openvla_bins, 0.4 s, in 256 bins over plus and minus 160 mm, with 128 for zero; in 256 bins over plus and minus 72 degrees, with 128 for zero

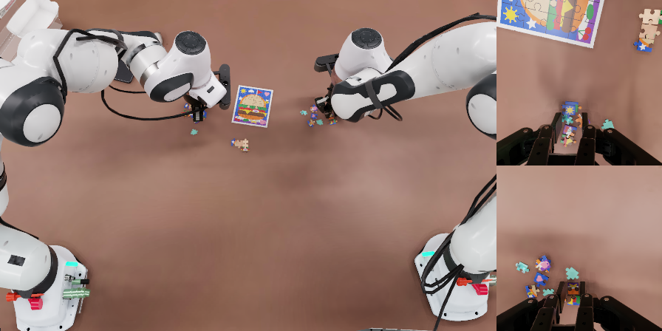R 247 -155 1422, -7 36 93, 96 -21 16, 23. L -147 -157 1419, -4 34 94, 6 94 -34, 27. Camera 1302, 0 -34 -94

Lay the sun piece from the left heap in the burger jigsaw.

129 128 129 128 128 128 70 128 128 128 128 128 128 79
